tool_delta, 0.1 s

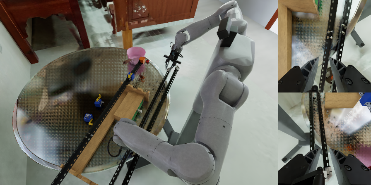R 223 852 906, -33 87 -37, -84 -9 54, 24. L -75 857 294, -7 99 9, 95 10 -29, 28. Camera 940, 0 78 62, 100 0 0

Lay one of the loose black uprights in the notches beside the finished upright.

R501496510504499497499 L494507505498498504494
